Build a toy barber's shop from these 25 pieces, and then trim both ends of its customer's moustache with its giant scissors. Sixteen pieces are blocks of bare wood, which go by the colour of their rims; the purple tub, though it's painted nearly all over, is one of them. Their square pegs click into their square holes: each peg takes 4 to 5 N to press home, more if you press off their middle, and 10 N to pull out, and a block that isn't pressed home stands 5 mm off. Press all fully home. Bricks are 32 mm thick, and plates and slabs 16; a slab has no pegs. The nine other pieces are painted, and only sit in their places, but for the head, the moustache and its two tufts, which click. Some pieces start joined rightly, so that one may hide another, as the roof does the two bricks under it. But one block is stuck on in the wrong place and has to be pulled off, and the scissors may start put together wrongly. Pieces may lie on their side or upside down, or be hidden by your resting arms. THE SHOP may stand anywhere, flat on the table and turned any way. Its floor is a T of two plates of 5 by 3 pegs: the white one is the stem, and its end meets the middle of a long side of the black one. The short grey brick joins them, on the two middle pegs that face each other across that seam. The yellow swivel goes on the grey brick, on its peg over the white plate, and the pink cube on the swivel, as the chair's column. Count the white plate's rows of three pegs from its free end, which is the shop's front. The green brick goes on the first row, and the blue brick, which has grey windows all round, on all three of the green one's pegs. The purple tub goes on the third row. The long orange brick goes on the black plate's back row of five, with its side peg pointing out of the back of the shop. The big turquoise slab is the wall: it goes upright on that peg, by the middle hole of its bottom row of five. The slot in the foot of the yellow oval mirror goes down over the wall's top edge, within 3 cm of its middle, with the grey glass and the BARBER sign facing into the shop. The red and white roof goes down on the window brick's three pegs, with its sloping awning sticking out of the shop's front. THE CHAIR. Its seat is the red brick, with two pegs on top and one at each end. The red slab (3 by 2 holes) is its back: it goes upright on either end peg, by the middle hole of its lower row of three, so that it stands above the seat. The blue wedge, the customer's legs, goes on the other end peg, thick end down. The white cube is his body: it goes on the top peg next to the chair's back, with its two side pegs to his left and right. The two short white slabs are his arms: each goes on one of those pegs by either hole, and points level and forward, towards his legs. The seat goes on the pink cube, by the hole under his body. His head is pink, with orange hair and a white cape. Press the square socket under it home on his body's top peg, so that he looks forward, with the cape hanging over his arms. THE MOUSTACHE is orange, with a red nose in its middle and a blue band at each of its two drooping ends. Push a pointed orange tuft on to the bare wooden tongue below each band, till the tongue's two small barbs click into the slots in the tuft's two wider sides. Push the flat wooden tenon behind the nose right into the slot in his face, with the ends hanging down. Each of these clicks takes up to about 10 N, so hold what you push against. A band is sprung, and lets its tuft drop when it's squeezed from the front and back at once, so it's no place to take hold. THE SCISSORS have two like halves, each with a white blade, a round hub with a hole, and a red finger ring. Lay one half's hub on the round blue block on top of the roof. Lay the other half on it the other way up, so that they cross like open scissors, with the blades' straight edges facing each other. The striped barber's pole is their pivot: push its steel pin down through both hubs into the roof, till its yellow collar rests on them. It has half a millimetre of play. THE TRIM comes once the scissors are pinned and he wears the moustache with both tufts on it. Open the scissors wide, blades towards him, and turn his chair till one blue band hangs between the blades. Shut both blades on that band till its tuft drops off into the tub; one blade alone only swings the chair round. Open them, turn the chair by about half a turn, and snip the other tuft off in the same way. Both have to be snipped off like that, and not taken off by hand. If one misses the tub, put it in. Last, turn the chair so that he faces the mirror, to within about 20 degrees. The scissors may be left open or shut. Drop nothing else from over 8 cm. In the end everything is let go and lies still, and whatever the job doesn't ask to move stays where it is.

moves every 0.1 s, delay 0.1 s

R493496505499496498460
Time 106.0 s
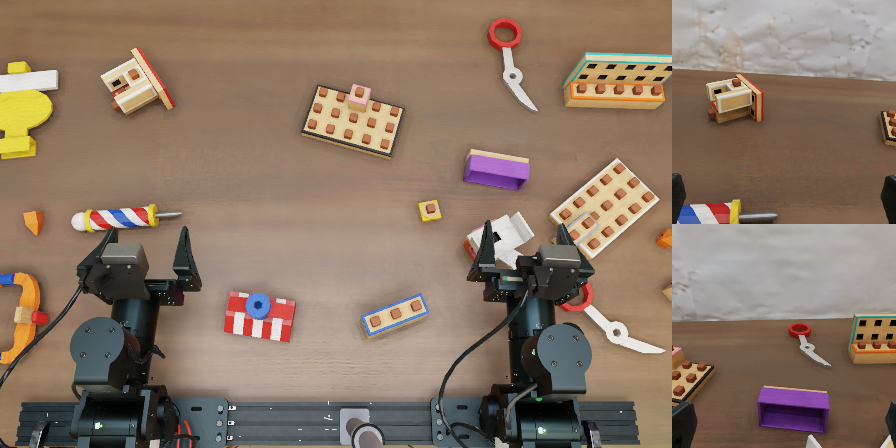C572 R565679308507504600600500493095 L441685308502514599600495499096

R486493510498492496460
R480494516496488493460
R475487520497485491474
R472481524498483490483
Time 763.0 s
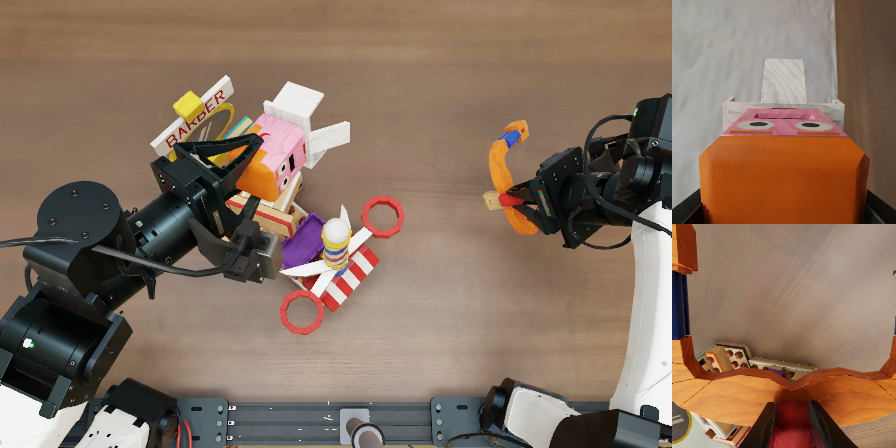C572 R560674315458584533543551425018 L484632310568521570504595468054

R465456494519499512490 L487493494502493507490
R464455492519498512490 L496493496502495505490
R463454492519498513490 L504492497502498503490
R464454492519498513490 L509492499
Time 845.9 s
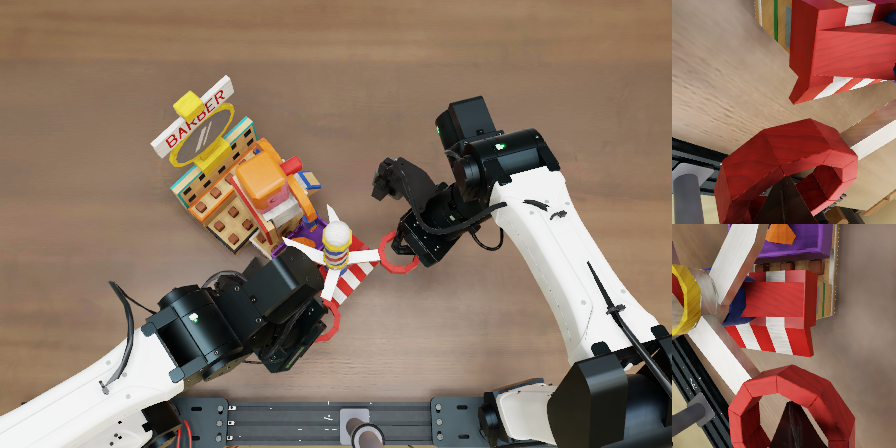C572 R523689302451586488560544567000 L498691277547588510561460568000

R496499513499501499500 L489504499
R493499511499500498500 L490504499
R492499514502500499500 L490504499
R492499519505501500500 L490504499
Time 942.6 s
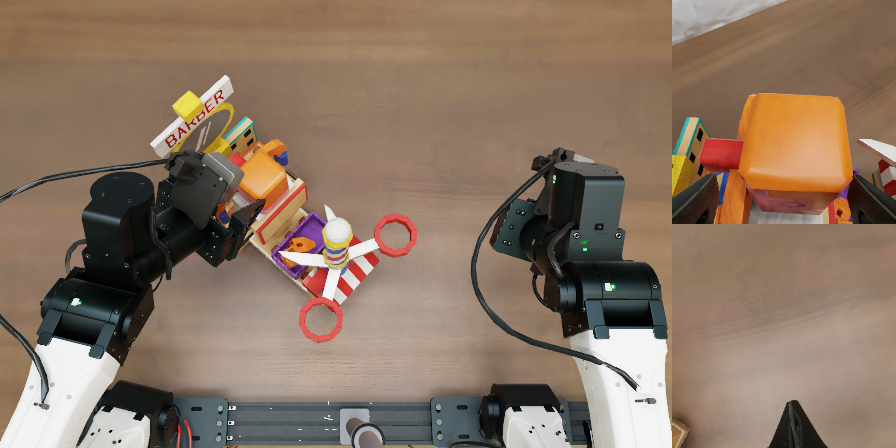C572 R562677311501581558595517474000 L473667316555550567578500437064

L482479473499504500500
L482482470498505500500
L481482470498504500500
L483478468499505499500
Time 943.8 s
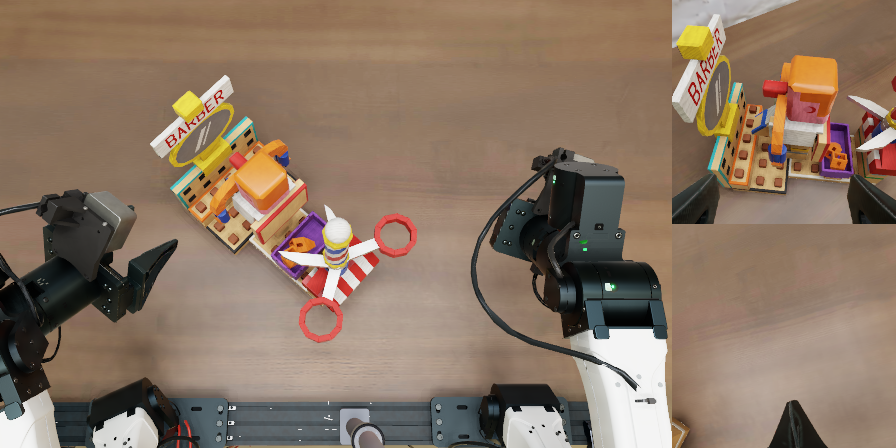C572 R562677311501581558595517474000 L453651298553552567579499439064

L507494496503504498500
L506494497503503498500
L505494498503503498500
L505494498503503498500
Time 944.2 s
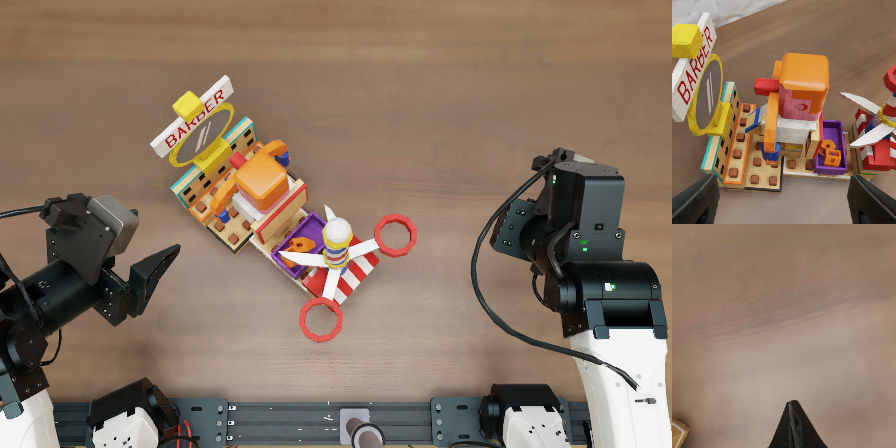C572 R562677311501581558595517474000 L453652297554552566578498437064

L505494498503503498500
L504494499503502498500
L504494499503502498500
L503495499502501499500
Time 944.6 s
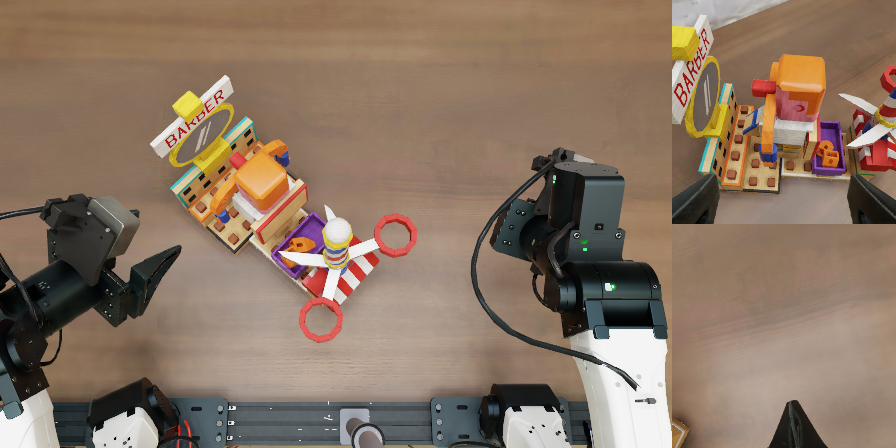C572 R562677311501581558595517474000 L454651297555551566577498436064

L503495499
L502495499
L502495499
L503495499
L503496499
L502496499
L502496499
L502496499
L502496499
L502496499
R500500500500500500540 L503496499
R500500500500500500540 L503496499
R500500500500500500540 L502496499
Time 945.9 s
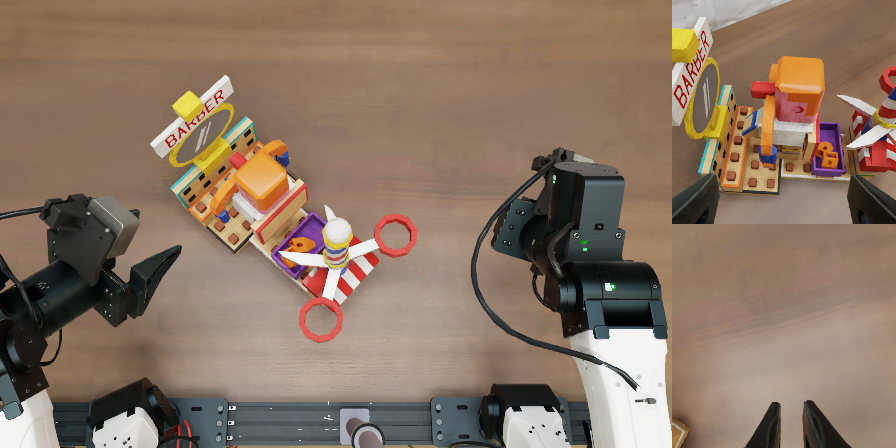C572 R562677311501581558595517474026 L454651297556551566577498436064

R500500500500500500540 L502496499
R500500500500500500534 L502496499
R500500500500500500515 L502496499
L503496499
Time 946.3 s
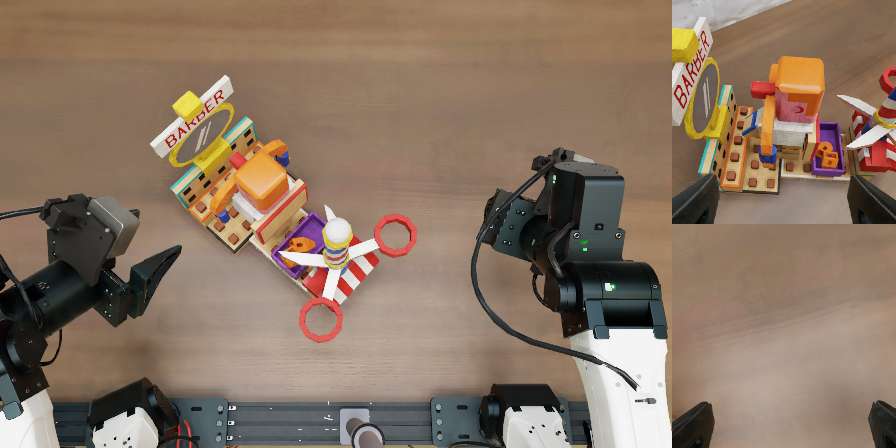C572 R562677311501581558595517474079 L454651297556551566577498436064

L503496499
L502496499
L502496499
L502496499
L503496499
L503496499
L502496499
L502496499
L502496499
L503496499
L502496499
L502496499
L503496499
L503496499
L502496499
L502496499
L502496499
L503496499
L502496499
L502496499
L502496499
L502496499
L502496499
L503496499
L502496499
L502497500
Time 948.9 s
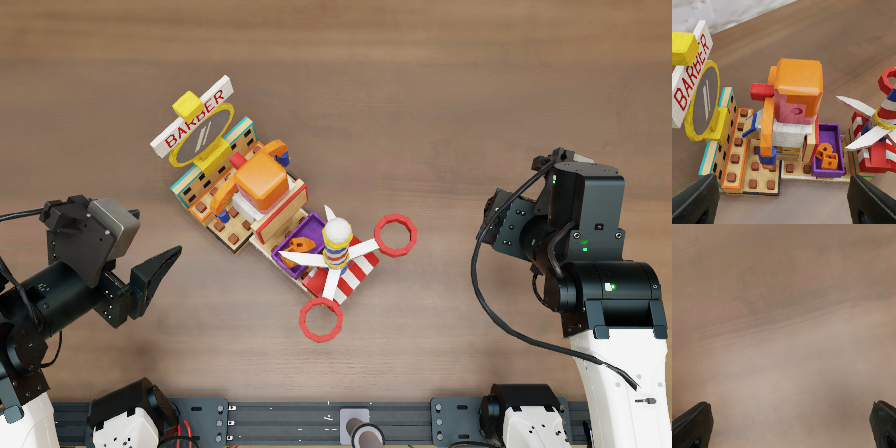C572 R562677311501581558595517474079 L454650297556550566577499436064

done
